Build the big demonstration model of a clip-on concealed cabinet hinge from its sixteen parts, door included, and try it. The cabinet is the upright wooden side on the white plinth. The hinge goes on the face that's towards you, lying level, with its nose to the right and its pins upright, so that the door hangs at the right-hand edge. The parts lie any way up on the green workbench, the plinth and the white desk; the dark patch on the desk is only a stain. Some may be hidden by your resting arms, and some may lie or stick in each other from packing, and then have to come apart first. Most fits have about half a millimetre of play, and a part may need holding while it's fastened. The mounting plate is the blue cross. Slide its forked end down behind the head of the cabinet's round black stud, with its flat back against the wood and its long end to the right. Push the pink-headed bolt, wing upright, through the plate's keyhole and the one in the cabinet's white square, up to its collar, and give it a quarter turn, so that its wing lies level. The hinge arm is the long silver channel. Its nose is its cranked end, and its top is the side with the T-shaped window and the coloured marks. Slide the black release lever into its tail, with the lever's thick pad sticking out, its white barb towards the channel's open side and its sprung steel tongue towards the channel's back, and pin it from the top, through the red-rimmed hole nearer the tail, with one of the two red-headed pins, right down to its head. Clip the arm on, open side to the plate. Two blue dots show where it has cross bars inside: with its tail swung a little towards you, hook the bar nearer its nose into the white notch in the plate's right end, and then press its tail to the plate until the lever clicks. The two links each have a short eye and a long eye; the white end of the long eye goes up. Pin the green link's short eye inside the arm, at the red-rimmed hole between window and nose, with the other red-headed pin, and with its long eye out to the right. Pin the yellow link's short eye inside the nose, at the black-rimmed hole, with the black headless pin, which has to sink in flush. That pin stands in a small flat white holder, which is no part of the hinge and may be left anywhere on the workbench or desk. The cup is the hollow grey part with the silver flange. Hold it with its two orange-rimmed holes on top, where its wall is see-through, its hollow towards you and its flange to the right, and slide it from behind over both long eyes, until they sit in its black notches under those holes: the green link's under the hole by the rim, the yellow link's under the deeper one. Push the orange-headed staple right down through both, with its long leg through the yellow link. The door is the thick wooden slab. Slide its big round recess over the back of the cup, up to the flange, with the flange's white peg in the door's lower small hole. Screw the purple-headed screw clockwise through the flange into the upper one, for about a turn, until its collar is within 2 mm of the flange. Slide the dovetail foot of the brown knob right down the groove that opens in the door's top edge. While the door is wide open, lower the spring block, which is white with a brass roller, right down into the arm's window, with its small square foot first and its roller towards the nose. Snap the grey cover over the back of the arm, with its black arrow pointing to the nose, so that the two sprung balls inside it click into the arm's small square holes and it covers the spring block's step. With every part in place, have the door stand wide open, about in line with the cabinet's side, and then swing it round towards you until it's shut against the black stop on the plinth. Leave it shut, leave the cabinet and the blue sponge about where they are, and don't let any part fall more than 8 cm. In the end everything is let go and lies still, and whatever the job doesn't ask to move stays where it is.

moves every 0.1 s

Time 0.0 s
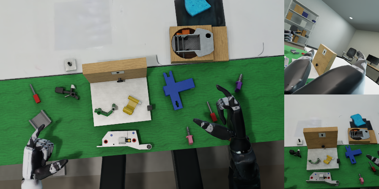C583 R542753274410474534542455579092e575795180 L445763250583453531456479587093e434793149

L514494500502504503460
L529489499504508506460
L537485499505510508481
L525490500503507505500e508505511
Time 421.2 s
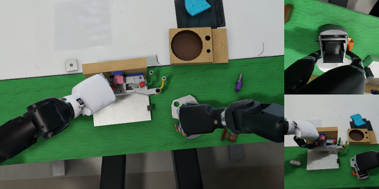C583 R537796269493596527405502468053e606712247 L474762277491599488586514549000e401725232

R500505500
R499508500
R500509499e490495506
R501511498e488494507
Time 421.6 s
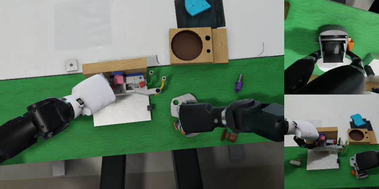C583 R537796270491596527405500469053e605712248 L474762277491599488586514549000e401725232

R500500500500500500490
R500500500
hold
R501502499
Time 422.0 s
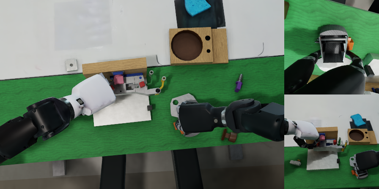C583 R537796270491596527405500469053e604710248 L474762277491599488586514549000e401725232

R501502499500500500521
R502503498500500500521
R501502499500500500516
R502502499500500499505
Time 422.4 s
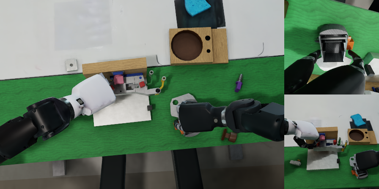C583 R536796271491596528405499470062e604710248 L474762277491599488586514549000e401725232

R502502498
R501502498
R501502499
R501502499
R502502499
R502501498
R501501498
R502502499
R502502499
R502502499
R502501499
R501502498
R501501498
R501501499
R502501499
R501501499
R501501499
R502501499
R502501499
R502501499
R501501499
R501501499
R501501499
R501501499
R501501499
hold
R501491498
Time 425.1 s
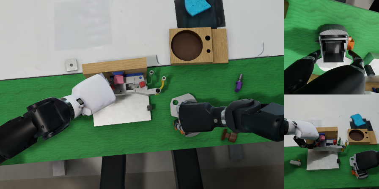C583 R536796270491596528405500470062e604710248 L474762277491599488586514549000e401725232

R501480496
R495470501499505502500
R491463509499510504500e501473497
R487461516498514506500e499474498
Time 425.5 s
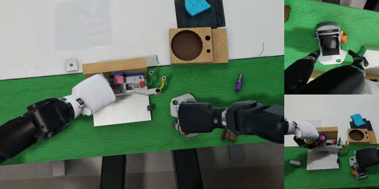C583 R534788269491597524402496479062e605704247 L474762277491599488586514549000e401725232

R484460520498516506500
R485462520497518506500
R487467516496517505500
R491472514494517504496
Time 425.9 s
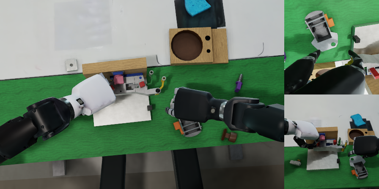C583 R529775276490598519401489505062e604698247 L474762277491599488586514549000e401725232

R491474513494517504500
R493477512493516504500
R494480510491516504500
R496483509490516503500
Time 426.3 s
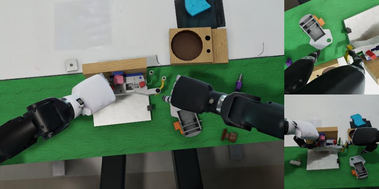C583 R526768279488599508405487529062e604695246 L474762277491599488586514549000e401725232

R496485509490516502500
R496487507490515502500
R496488507490515502500
R496490506489514503500
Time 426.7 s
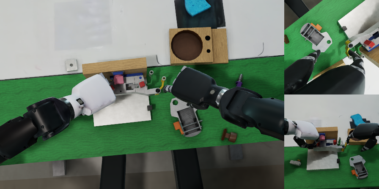C583 R526764281486599494415491551062e603693246 L474762277491599488586514549000e401725232

R496492505488514503500
R496495504487513503500
R495496504487513502500
R494496505487513503500
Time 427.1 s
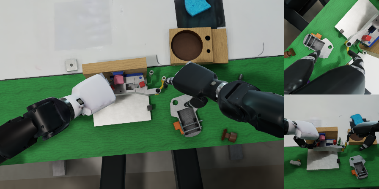C583 R524762282480596479427500568062e602693247 L474762277491599488586514549000e401725232

R493497504487513503500
R492498504487513504500
R492500504486513504500
R492501505486512505500
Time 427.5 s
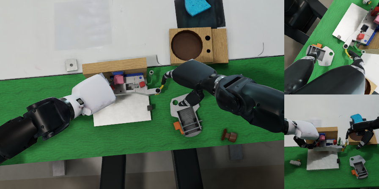C583 R522760283469589465440510579062e600693248 L474762277491599488586514549000e401725232

R492502506486512505500e488499506
R491502507486513505500e486498506
R487498510488512506500
R484496512489511507500
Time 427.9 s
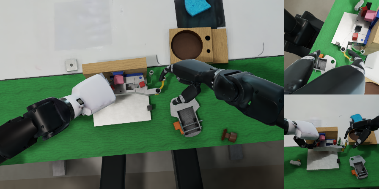C583 R518760286455577455453522586062e596694250 L474762277491599488586514549000e401725232

R487502513487512507500
R489507514487513507500e486506507
R490508515487513508500e485505507
R488504517491511508500
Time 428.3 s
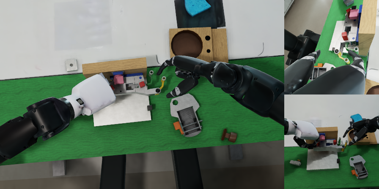C583 R516763291440564452467535588062e593697252 L474762277491599488586514549000e401725232

R487500516494508507500
R491504511494507506500
R495507506495505504500
R496508504497503502500e491500503
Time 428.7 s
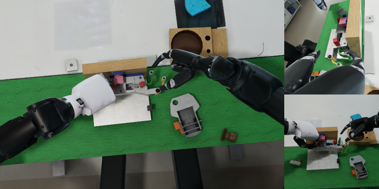C583 R513764295432556453472539588062e590701254 L474762277491599488586514549000e401725232

R496507504499502502500e490497503
R494503505
R492500506501501502500
R495502505
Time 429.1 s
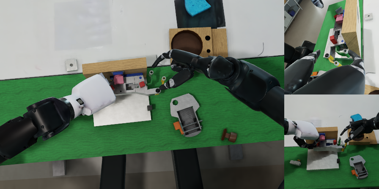C583 R513766296431555453473540588062e588701255 L474762277491599488586514549000e401725232

R496501503
R497500502
R498499501
R499499502
R499499502
R498499501
R499499502
R499499502
R498499501
R498498501
R498498502
R499498502
R498498501
R498498501
R499499502
R499498502
R499498502
R498499502
R498498502
R498498501
R498498501
R499498502
R499498502
R498498501
R499498501
R498501502
R498504503
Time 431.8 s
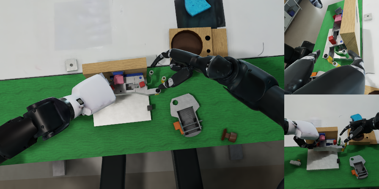C583 R512767296430555454473540588062e587701255 L474762277491599488586514549000e401725232

R497505502
R497506502
R497507502
R497505502
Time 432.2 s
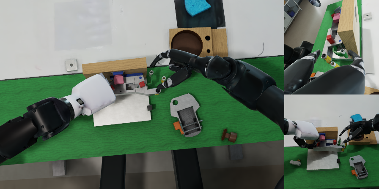C583 R512769296430554454473540588062e587703255 L474762277491599488586514549000e401725232

R497506501
R497507502
R497506502e493501502
R498503499e496497501
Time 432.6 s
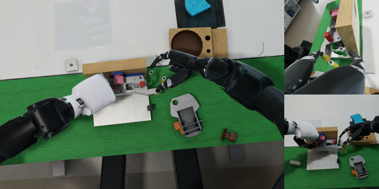C583 R512773296430555454474541588062e586704256 L474762277491599488586514549000e401725232

R497499496
R496495497
R499496497
R502496497
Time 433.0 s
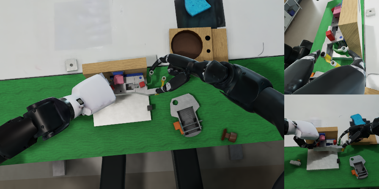C583 R511773294431555453473541587062e585704256 L474762277491599488586514549000e401725232

R503496498
R503496497
R503497497
R503497498
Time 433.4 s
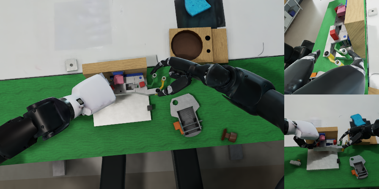C583 R512773292430554453473541587062e588703255 L474762277491599488586514549000e401725232

R504496498
R505497498
R505497498
R503497501
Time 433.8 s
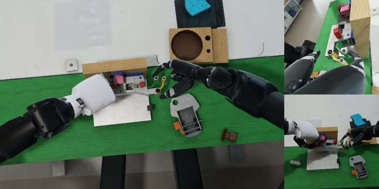C583 R513773290430554453473541587062e589703254 L474762277491599488586514549000e401725232

R501497503
R500498503
R500498502
R500498502
R500498503
R500498503
R500498503
R500498502
R500498502
R500498502
R500498502
R500498502
R500498502
R500499502
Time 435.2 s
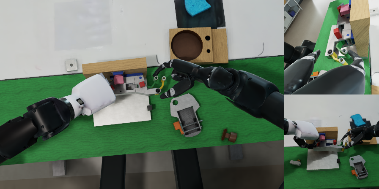C583 R514772290430554453473540587062e590702254 L474762277491599488586514549000e401725232

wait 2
R501490501
R502481502
R507475499502496505500
R510473494504491510500
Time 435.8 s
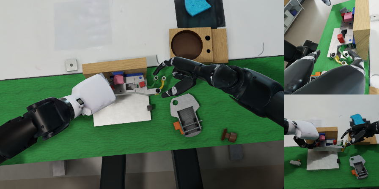C583 R514765290430552451467536587062e592699253 L474762277491599488586514549000e401725232

R518475490508489511500
R523478488509489510500
R526480488510488509500
R527480491513488507500
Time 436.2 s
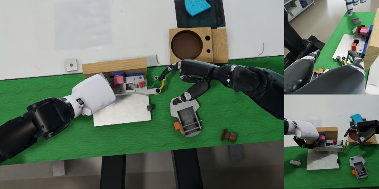C583 R520756285434551445446518582062e601699249 L474762277491599488586514549000e401726233

R524485497512491504471e527509486 L512500491499501498540
R521488501511494502471e523512488 L524500482497502496540
R522496501509495500488 L531501476496503496540
R518504500503498499500 L522501483497503497539
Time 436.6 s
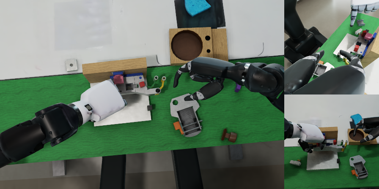C583 R527751284438557446437504577034e608701245 L482761272495599486587512547049e403727234

R513498503505497499500e511510494 L522502484497503497530
R514495504509495498500e511512494 L528503483495502496513
R519500505509495497500 L534503479494503495500
R523503509509496496500 L538504482494504494500
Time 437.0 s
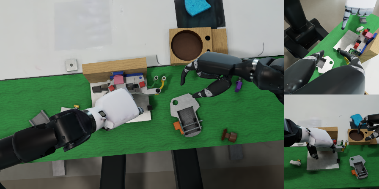C583 R532749285444566449430496572034e611704244 L492761266500598481589509545067e408730238

R520499513511496495500 L539506487493505494500
R518497515511496495500e504509498 L538507490493504494500
R518497520511497494500e502512500 L538509497493503493500
R522505525509500492500 L538511502493503493500
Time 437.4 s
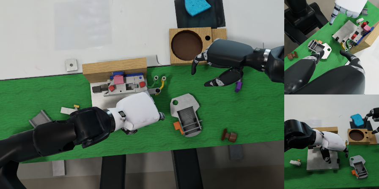C583 R539746292452578459426490566034e611705243 L505764264506596473592505540067e418735243

R524512525507501490500 L537513505493503494500
R517508527504501491500 L536515507493503495500e533522509
R514509530500502491500e480519514 L535516510493503495500e534521508
R513514531498504491500 L535518512494502495500
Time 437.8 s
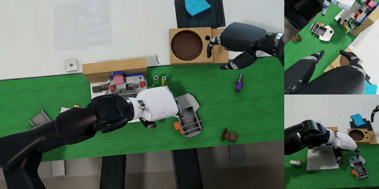C583 R549748304463586466427496568034e607708246 L518769268511593464593502536067e429741246

R505518517497503495500 L522511508496501497500
R497515504497500498500 L520514508497501498500
R495507498 L523519512496502497500
R497505499 L525523514495501497500
